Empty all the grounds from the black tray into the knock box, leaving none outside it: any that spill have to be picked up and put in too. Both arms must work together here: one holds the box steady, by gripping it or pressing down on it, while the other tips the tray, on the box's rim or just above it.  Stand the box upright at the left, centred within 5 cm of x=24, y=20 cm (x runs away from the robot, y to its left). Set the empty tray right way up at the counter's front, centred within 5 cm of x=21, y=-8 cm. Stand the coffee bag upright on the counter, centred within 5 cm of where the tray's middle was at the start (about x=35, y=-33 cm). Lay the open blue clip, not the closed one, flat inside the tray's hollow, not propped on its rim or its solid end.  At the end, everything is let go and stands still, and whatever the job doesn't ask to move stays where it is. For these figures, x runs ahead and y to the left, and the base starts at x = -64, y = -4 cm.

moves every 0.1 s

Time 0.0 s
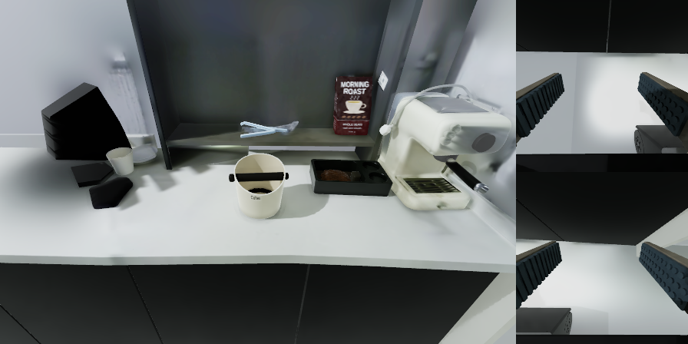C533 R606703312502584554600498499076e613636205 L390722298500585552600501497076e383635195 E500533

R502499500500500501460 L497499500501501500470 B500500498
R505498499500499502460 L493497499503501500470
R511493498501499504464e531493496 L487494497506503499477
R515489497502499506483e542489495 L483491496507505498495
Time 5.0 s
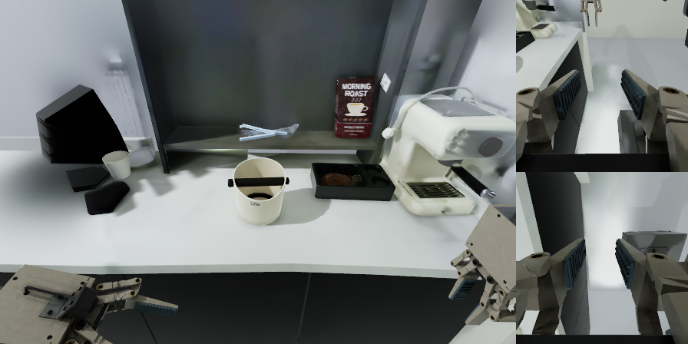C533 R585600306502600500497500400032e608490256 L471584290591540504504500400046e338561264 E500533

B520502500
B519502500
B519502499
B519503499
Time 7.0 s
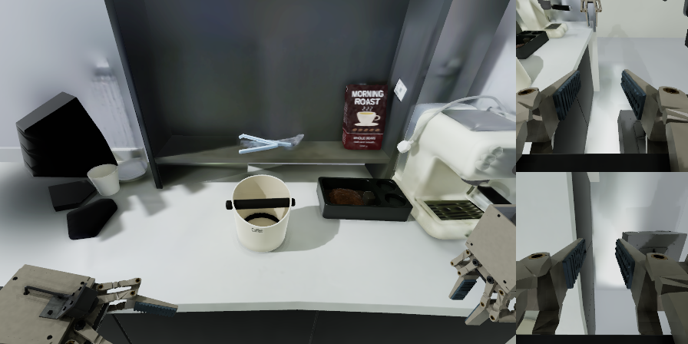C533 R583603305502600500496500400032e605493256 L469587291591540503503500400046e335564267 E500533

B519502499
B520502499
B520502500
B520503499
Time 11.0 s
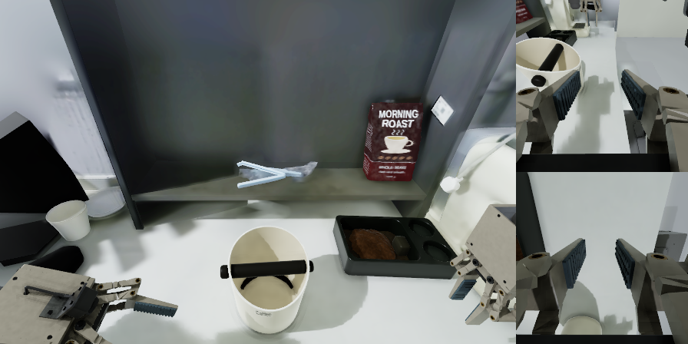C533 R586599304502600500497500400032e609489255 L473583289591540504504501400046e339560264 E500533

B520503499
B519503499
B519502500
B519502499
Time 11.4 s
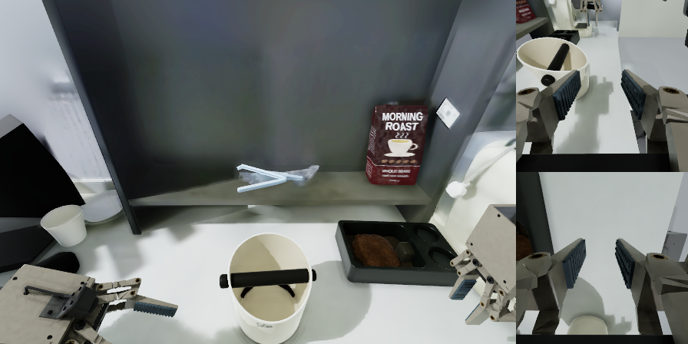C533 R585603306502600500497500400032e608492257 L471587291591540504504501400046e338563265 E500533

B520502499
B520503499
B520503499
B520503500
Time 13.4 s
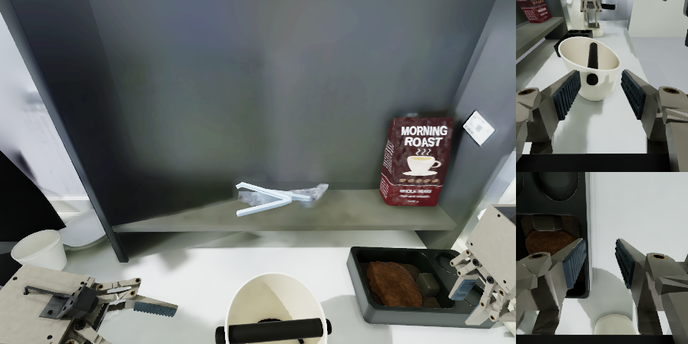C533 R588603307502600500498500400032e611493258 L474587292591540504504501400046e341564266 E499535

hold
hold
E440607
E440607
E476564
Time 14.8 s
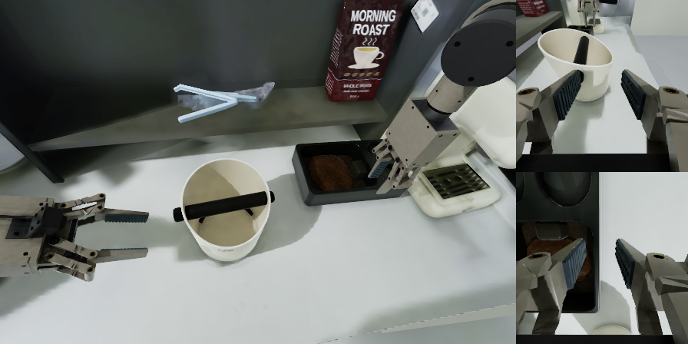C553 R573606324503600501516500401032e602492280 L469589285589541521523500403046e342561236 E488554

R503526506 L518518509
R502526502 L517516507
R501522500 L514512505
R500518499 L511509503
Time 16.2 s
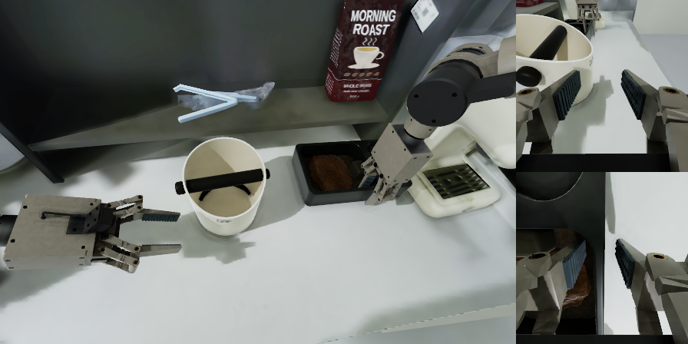C553 R574619325503600500515499401032e599498287 L476596290588542520523500403046e349564243 E488554

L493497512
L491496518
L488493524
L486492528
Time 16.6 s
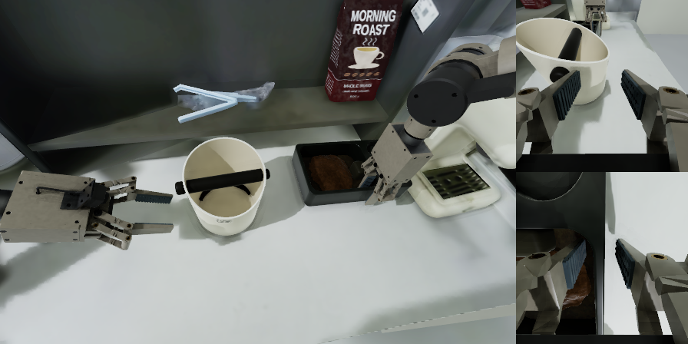C553 R574619325503600500515499401032e599498287 L472594298588542520522500403046e349564244 E488554

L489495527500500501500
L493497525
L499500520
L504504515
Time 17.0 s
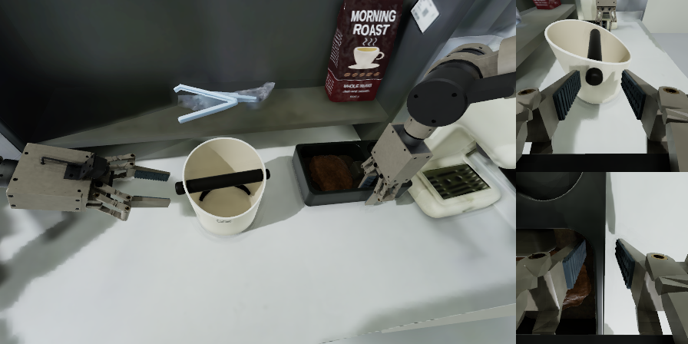C553 R574619325503600500515499401032e599498287 L470593308588543520522500403046e353564247 E488554

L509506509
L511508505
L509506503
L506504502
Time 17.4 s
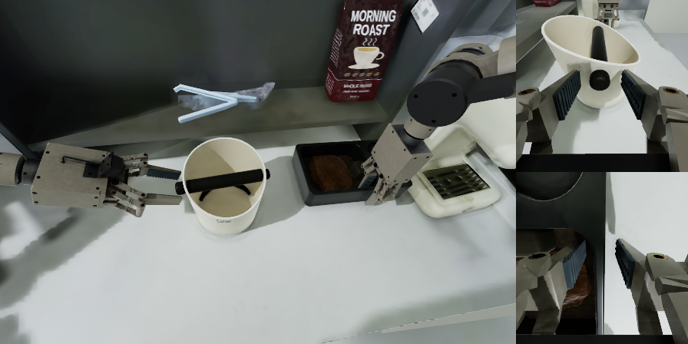C553 R574619325503600500515499401032e599498287 L473596310588543520522500403046e356566250 E488554

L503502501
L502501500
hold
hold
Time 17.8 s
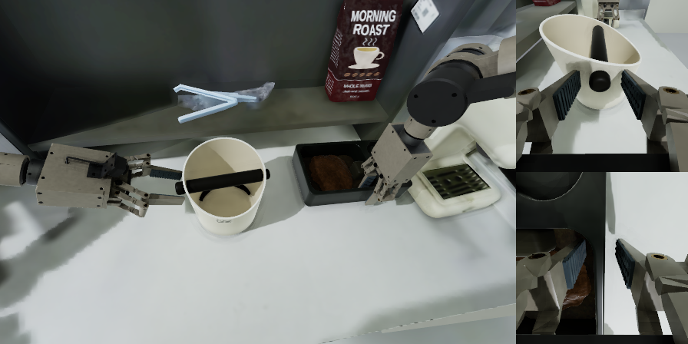C553 R574619325503600500515499401032e599498287 L474596310588543520522500403046e357566250 E488554

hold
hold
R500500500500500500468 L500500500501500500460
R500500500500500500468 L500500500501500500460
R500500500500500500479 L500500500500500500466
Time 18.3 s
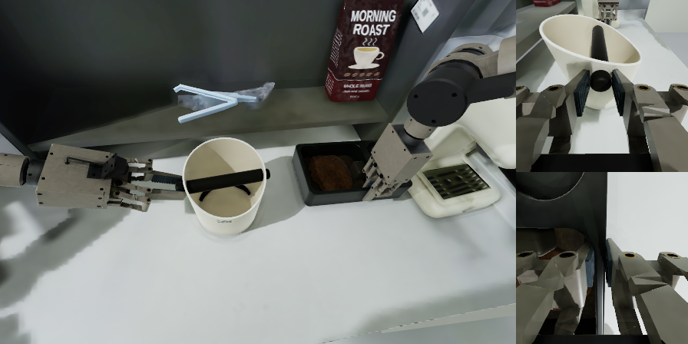C553 R574619325503600500516500401009e599498287 L474596310588543520522500403025e356566250 E488554

R500500500500500500492 L500500500500500500477
R500500500500500500492 L500500500500500500477
R500500500500500500492 L500500500500500500477
R500498499
R499496498501500499492
R498493494
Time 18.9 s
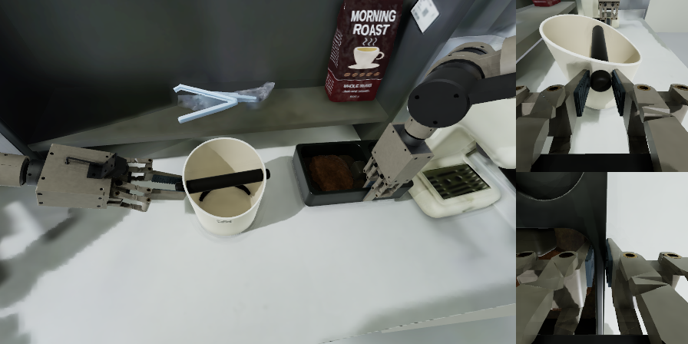C553 R573618324504600501515500401009e598496285 L474596310588543520522500403025e356566250 E488554

R497490491
R495487484500497499492
R493485477500496499492
R491481475502494499492
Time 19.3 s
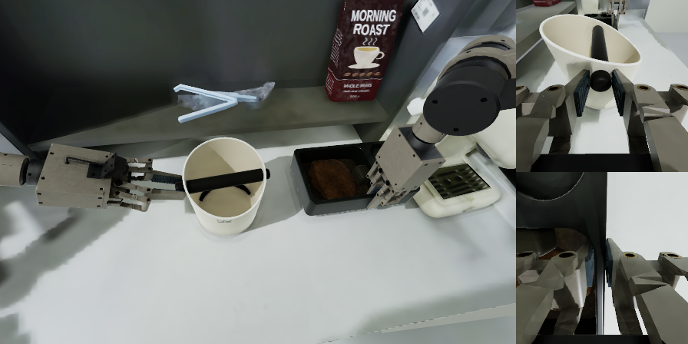C553 R571612316505600501520500402009e597491278 L474596310588543520522500403025e356566250 E488554

R490477475503492499492
R487470483505489498492
R485465491508486498492
R483459503511484497492
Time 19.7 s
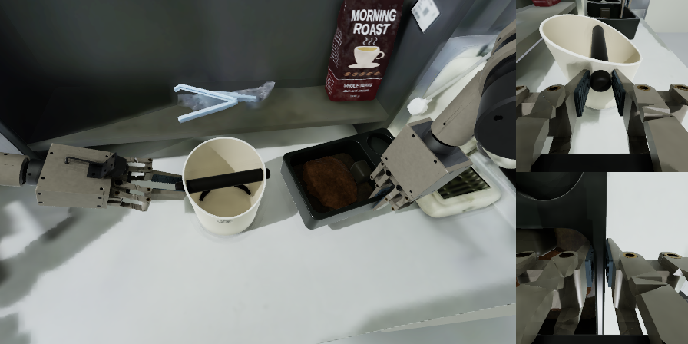C553 R566599310507599512537508408009e597483265 L474596310588543520522500403025e356566250 E488554

R482453512512482496492
R478452517514481497492e504490477
R476453520515481498492
R473456521515481498492
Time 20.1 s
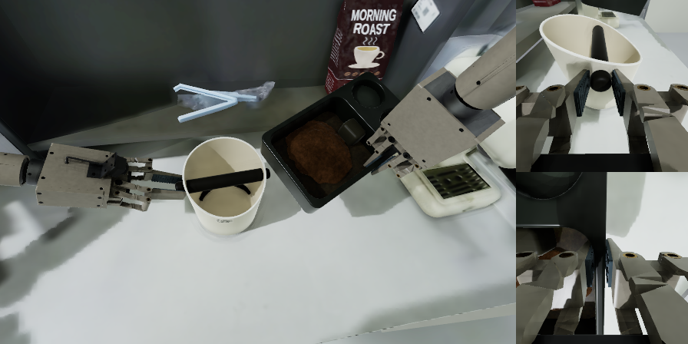C553 R556579317505594534562524425009e598479254 L474596310588543520522500403025e356566250 E488554

R471459522515480499492
R467464524515479501492
R465468525516480502492
R462473524516480503492
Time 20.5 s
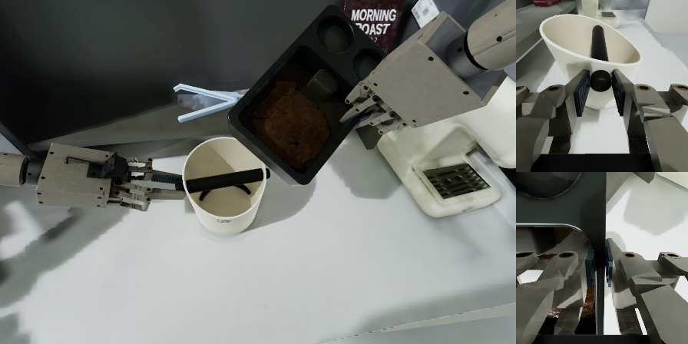C553 R541564328489583555581540456009e598478249 L474596310588543520522500403025e356566250 E488554

R460477524515479504492
R458483524514480505492
R456487524514480506492
R456492523513481506492
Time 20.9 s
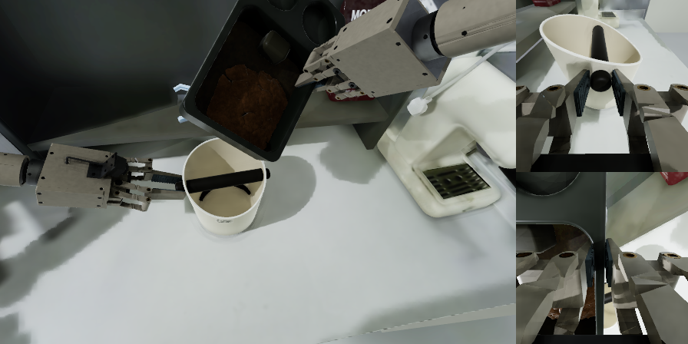C553 R521557338463568564585553493009e594479248 L474596310588543520522500403025e356566250 E488554

R457496522512483506492
R458500519510484507492
R459503518509484507492
R460506518509486507492e447526505
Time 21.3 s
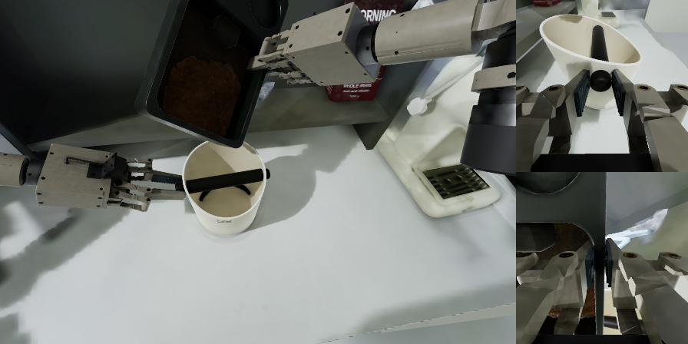C553 R501557346440552561576562522009e577485249 L474596310588543520522500403025e356566250 E488554

R459508517508487507492e458527518
R464508514507488506492
R469508511505489506492
R476505509504492504492e500511529
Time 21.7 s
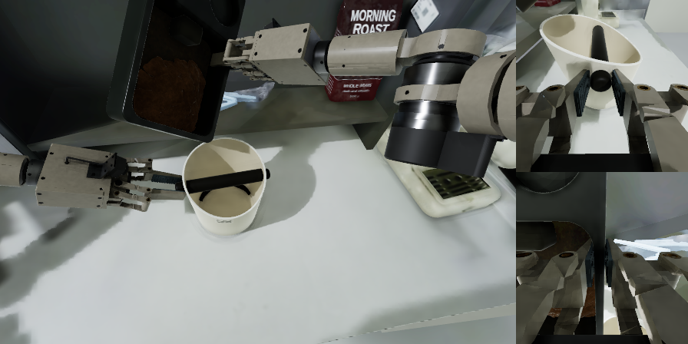C553 R486559352426540553564565541009e566494258 L474596310588543520522500403025e356566250 E488554

R483504507503494503492e505507525
R490501503501497502492
R497501501
hold
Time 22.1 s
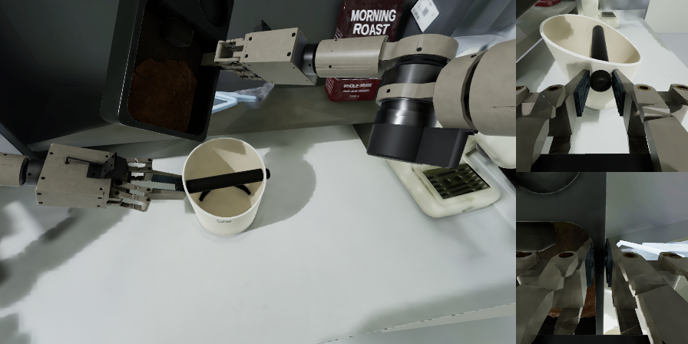C553 R483560353423538551562565544009e567496263 L474596310588543520522500403025e356566250 E488554

Re505499505
Re505499505
hold
hold
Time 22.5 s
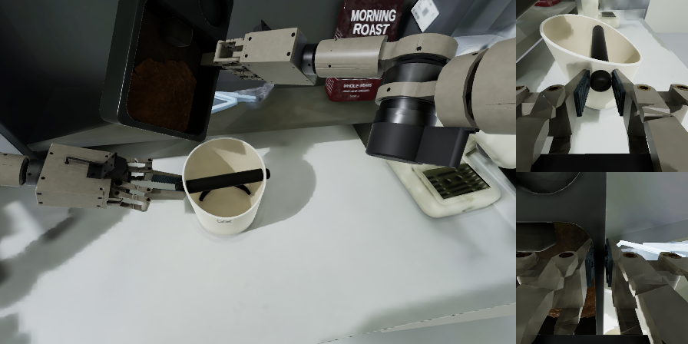C553 R483560353423538551561566544009e567495264 L474596310588543520522500403025e356566250 E488554

hold
hold
hold
hold
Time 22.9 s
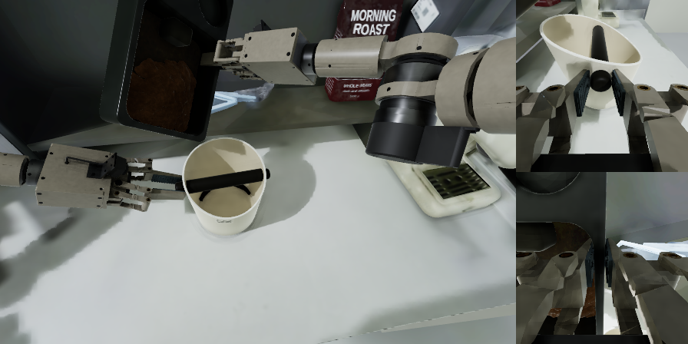C553 R483560353423538551561566544009e568495264 L474596310588543520522500403025e356566250 E488554

hold
R500499499502498502492
R501498497503497503492
R502499495504497504492
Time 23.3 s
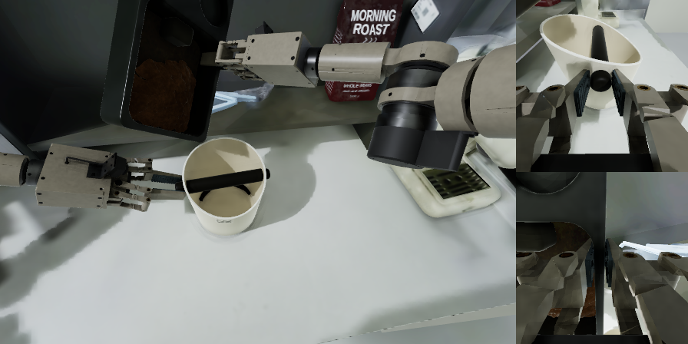C553 R483559352420533550558566548009e568496265 L474596310588543520522500403025e356566250 E488554

R502498493507496506492
R504498491509495509492e507504516
R505497491510494510492e512506524
R505497492508495510492
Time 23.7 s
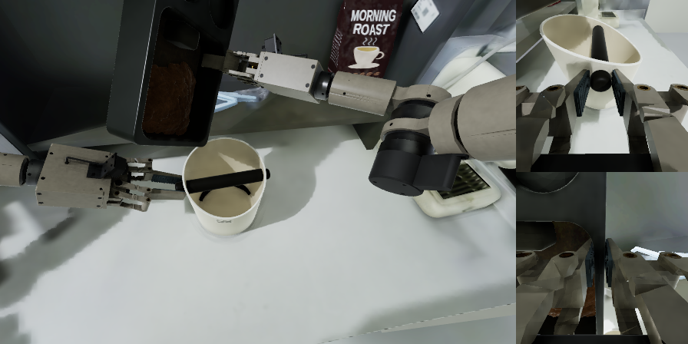C553 R484557348413515546544565562009e569499272 L474596310588543520522500403025e356566250 E488554

R505499493508496509492
R505499494507497508492
R505500494506497508492e510513524
R504500495506497507492e512513525
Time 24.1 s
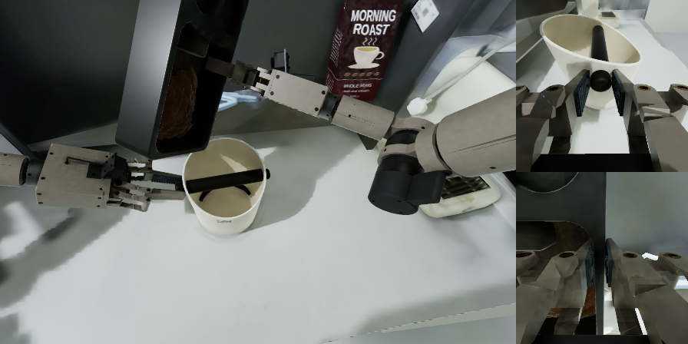C553 R486557345409498542532562571009e570505280 L474596310588543520522500403025e356566250 E488554

R505500497505498507492
R505500496505498507492
R504500496504498506492
R504500497505498506492
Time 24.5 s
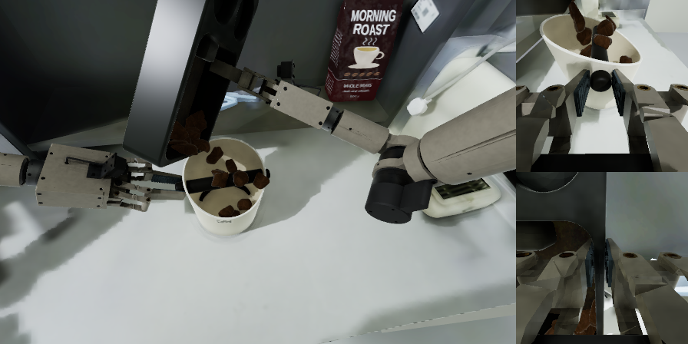C553 R488556344409486539523560577009e572511287 L474596310588543520522500403025e356566250 E488554

R505500497505498507492
R506500497505498507492e506518517
R506500497505498507492e507519516
R507499497505498508492
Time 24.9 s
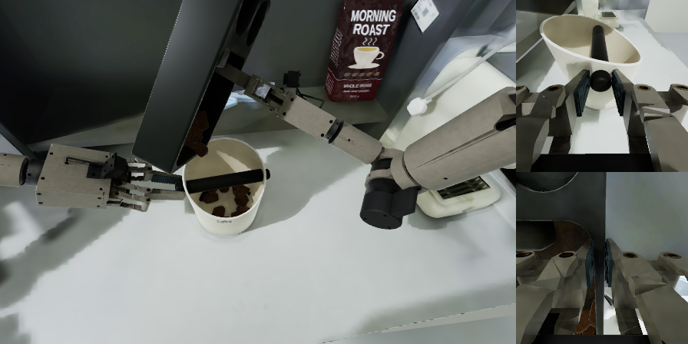C553 R490555342410472534514555582009e573519294 L474596310588543520522500403025e356566250 E488554

R507500496506498508492
R507501496506498509492
R508501496506497509492
R509502495506497510492
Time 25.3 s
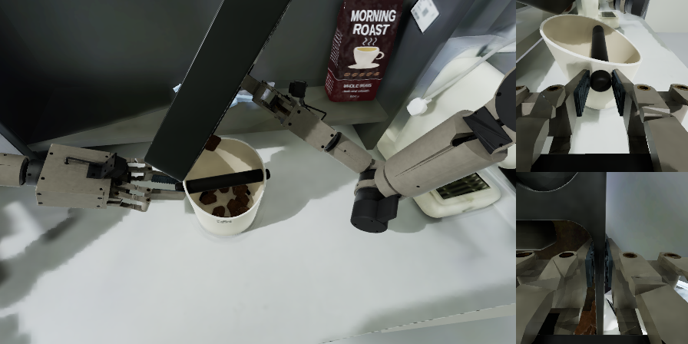C553 R494555340414457527503548588009e573531299 L474596310588543520522500403025e356566250 E488554

R509502495506498511492
R509503496505499510492
R508503496505499509492
R506503497504499507492
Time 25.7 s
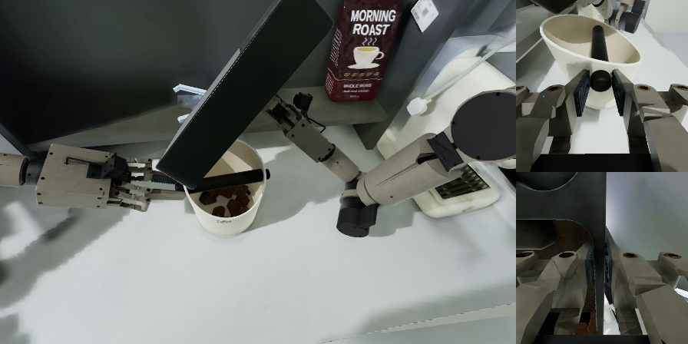C553 R497555338421443521494541591009e573543302 L474596310588543520522500403025e356566250 E488554

R505503498502499505492
R502501498
R501500499
hold
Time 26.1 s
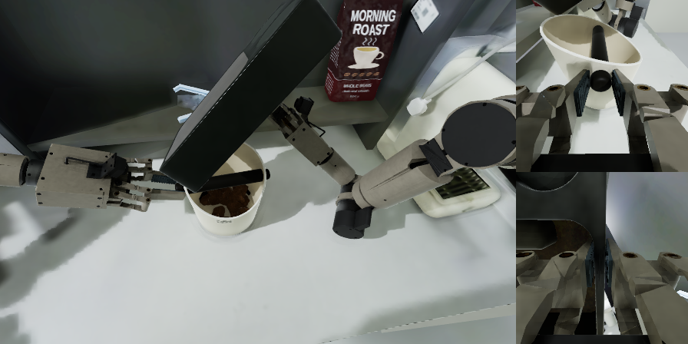C553 R498556338423440520493540591009e573546303 L474596310588543520522500403025e356566250 E488554

hold
hold
hold
hold
R498499501499500498492
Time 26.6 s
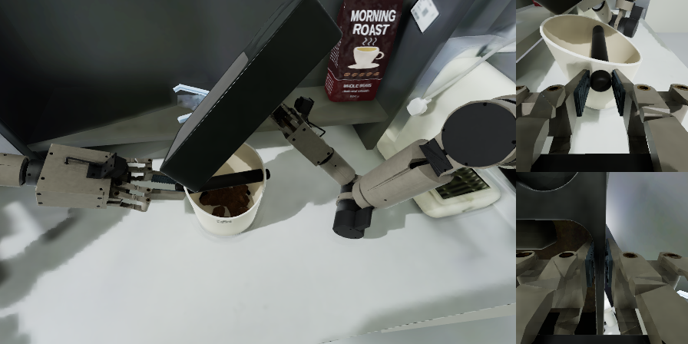C553 R498556338422440520493540591009e573544302 L474596310588543520522500403025e356566250 E488554

R495498502498501495492
R492495504495501491492 L497500499
R490493504493501487492 L495500498
R490491502490500482492 L490499495
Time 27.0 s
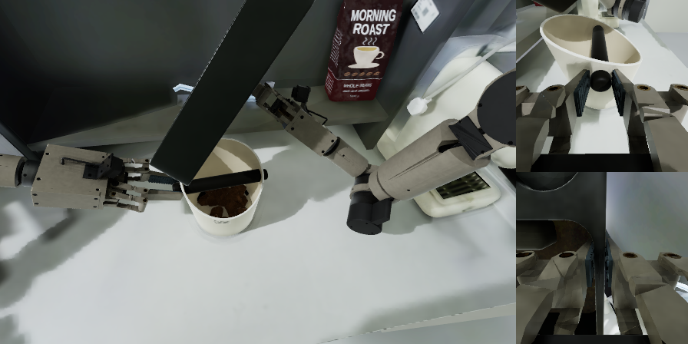C553 R494555339413457526502549587009e574530298 L472596309588543520522500403025e355566248 E488554

R491490501488499479492 L484499492
R494491497488498478492 L477499489
R496494494488496477492 L472499486
R500502488491494476492e518452466 L469499485
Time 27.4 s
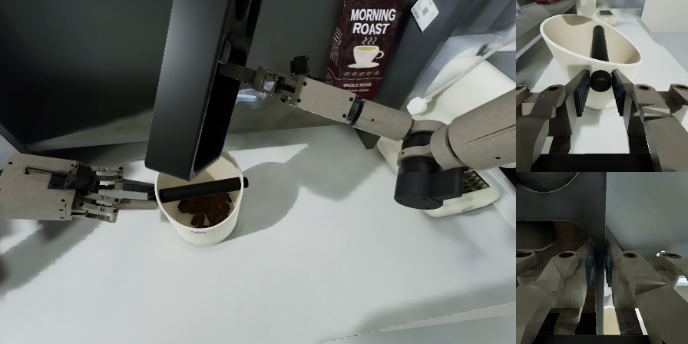C553 R491554337403496525518561577009e577505285 L462596304588543520522500402025e347567241 E488554

R502508484493493476492e517463470 L466499484
R503516480495491477492 L465499484
R503524476498489477492 L465499484
R503532473499488476492 L465499483e481495470
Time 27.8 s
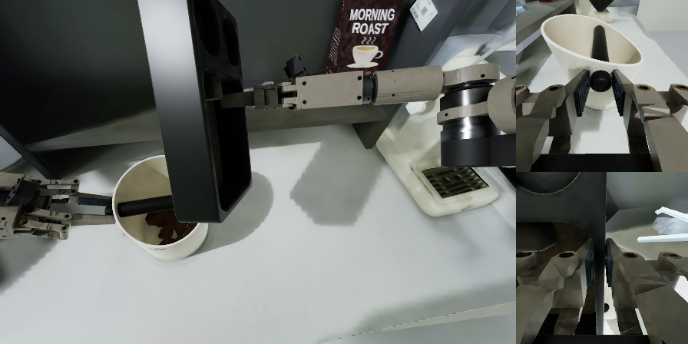C553 R493564327406532510528558576009e580495275 L447596296588543520522500402025e339568229 E488554

R503536471500487475492 L465499483e482493469
R504537471501487475492e490498489 L465500484
R505537472501487476492e488501492 L466500485
R507533479502488476492 L470500486
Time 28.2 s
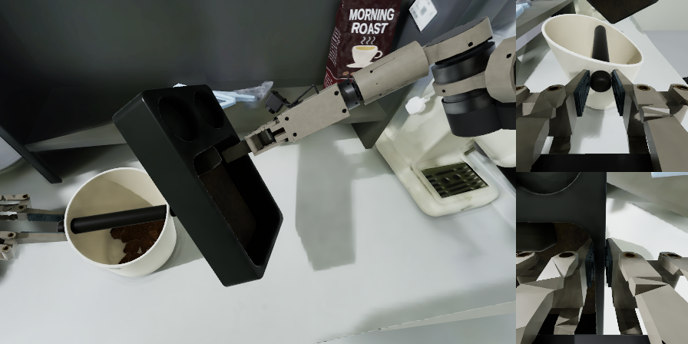C553 R495580315425565493532546583009e574495269 L433596289588543520522500402024e333566216 E488554

R510532485503489475492 L473500487
R514530491505490475492 L480500490
R517528497506490475492e483511497 L485500494
R519525502507491474492e485512501 L490500496
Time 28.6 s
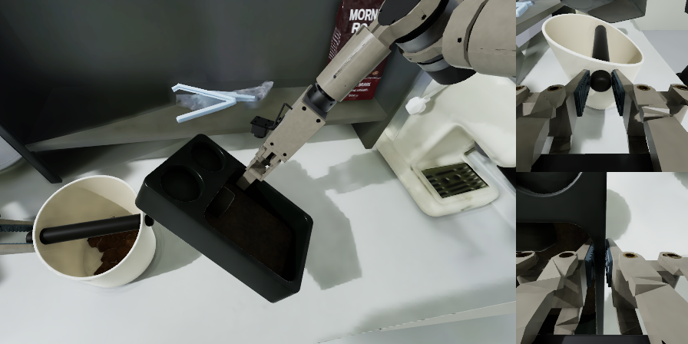C553 R502593312457590490533526591009e564500266 L425596285588543520522500403024e330567209 E488554

R520523506508492475492 L494500498
R519525507508492478492 L497500499
R517526506507493480492
R513526504505495484492e489516507
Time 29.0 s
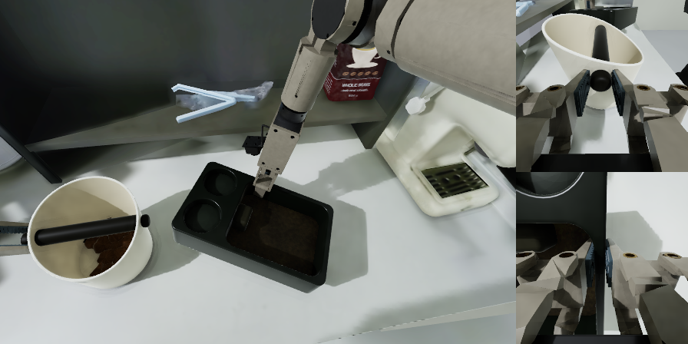C553 R510604315489599498528505596009e555508266 L424596284588543520522500403024e330567208 E488554

R509526503504495488492e494513510
R504524500502497494492
R502522499501499497492
R501516500
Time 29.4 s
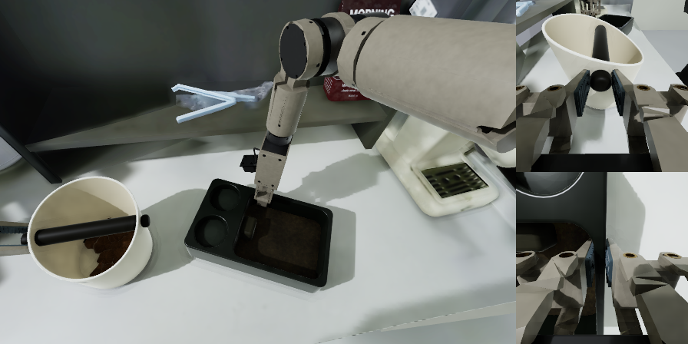C553 R512614315498600501525500597009e553512269 L424596284588543520522500403024e330567208 E488554

R500512500e505501511
R500508500e508498512
R498504498
R499502499
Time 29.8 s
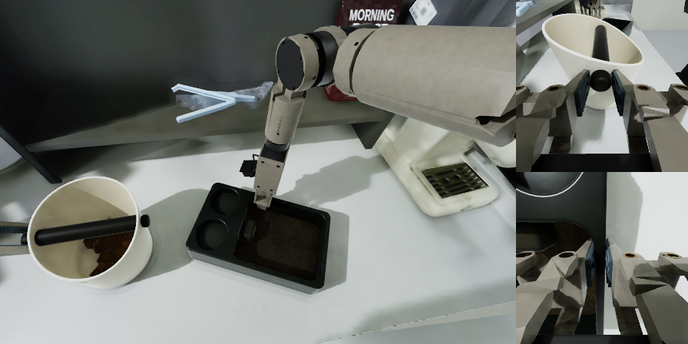C553 R512617315498600501525500597009e555513272 L424596284588543520522500403024e330567208 E488554

hold
hold
Re504499505
Re504499505
hold
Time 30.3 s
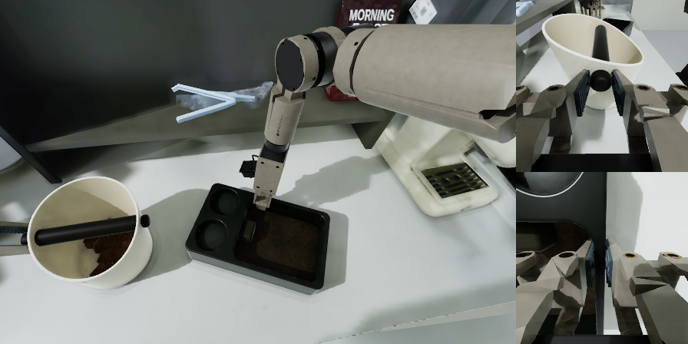C553 R512617315498600501525500597009e556512272 L424596284588543520522500403024e330567208 E488554

hold
hold
hold
hold
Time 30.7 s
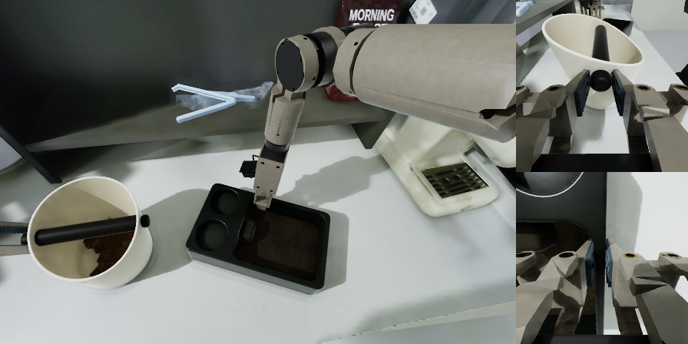C553 R512617315498600501525500597009e556512273 L424596284588543520522500403024e330567208 E488554

hold
hold
R500500500500500500540 L500500500500500500514
R500500500500500500540 L500500500500500500509
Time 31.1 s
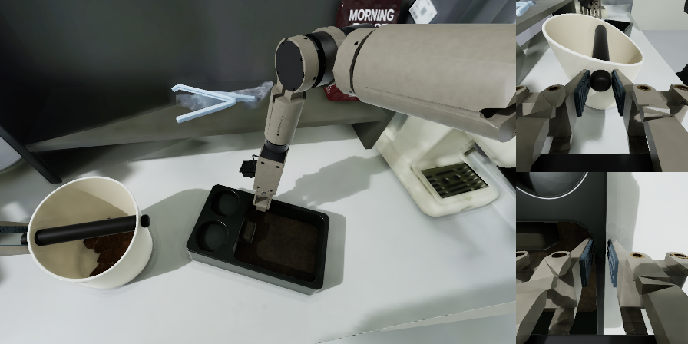C553 R512617315498600501525500597025e556512273 L424596284588543520522500403029e330567208 E488554

R500499500500500500540 L500500500500500500507
R500499500500500500526
R500500500500500500512
hold
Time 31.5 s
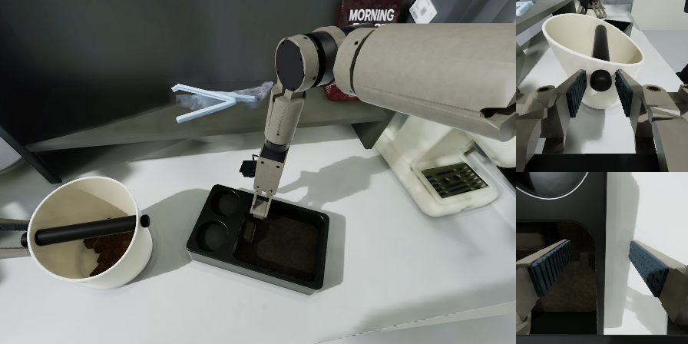C553 R512617315498600501525500597060e556512273 L423596284588543520523500403033e330567208 E488554

hold
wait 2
R500498500 L499499499
R500497500 L498498499
R500491501 L495494499
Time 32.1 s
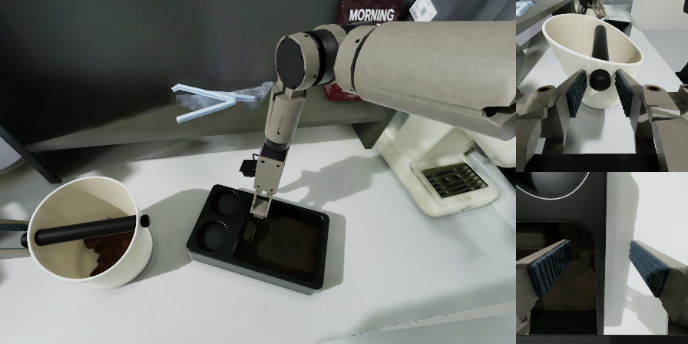C553 R512616315498600500525500597060e556512273 L423596284588543520522500403033e330566208 E488554

R500485501 L493490499
R502475503501499500500e511488502 L492482500
R505468506502498500500e514484501 L491476501
R510460511505496500500 L499471506
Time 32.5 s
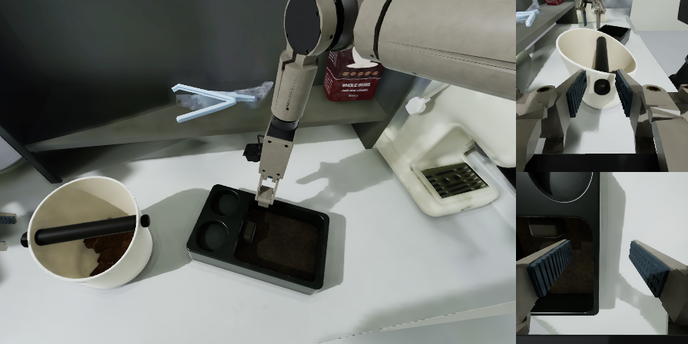C553 R514604317499600503523497597060e560507272 L420587284588543520523500403033e330563208 E488554

R516454516507494498500 L507468509500499501500
R523450522509492498500 L521470513501497503500
R527449528511490498500 L533473517501496505500
R530448529512490497500 L546479520500496506500e513468535
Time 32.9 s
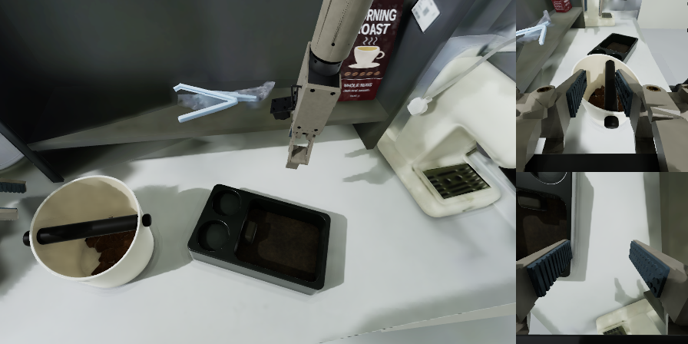C553 R525583327501598517509483598060e567497267 L431576292584547525528501404033e333555218 E488554

R531448530512490497500 L554484523501495507500e519461541
R531450531512490498500e527480493 L558487523501495507500
R531452532512491498500e529482495 L560488523500495507500
R531458535511492500500 L561489523501495508500
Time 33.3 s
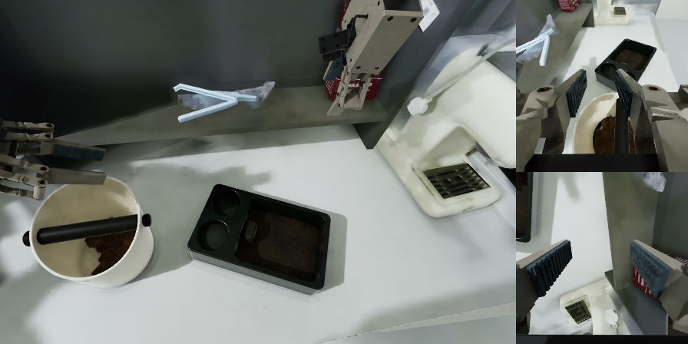C553 R538562342500594535494465594060e578489264 L456570303577556532536504407033e346537237 E488554

R531462539511493501500 L561489524501495508500
R532468542510494502500 L560490524500495508500e564441527
R532473545510495504500 L559490524501494508500e572443518
R532477546509496504500 L548494528501494508500
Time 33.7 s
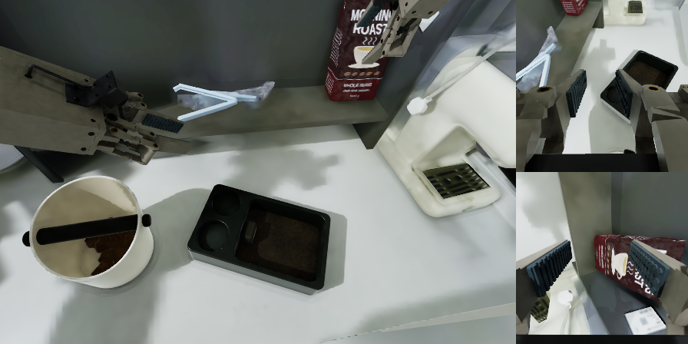C553 R552549361493587549487450586060e590487267 L481566314566564539544509411033e372516249 E488554

R532478546508496504500 L539498530500496507500
R528482541508497504500 L524505535500496505500
R524485535507497504500 L512510538501496504500e539502511
R518489526504498503500 L497515542500497504500e528510512
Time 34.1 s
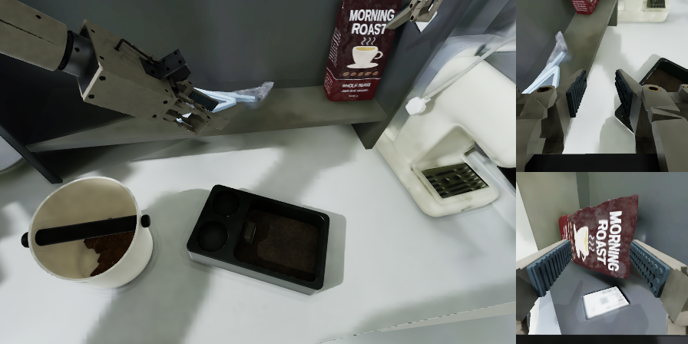C553 R563541377485580558486441579060e600488273 L489568331559568543548513413033e392515255 E488554

R513492520503499502500 L486519546500497504500
R506496510 L484520545500497503500
R501500502 L484520542500497503500
L487517533
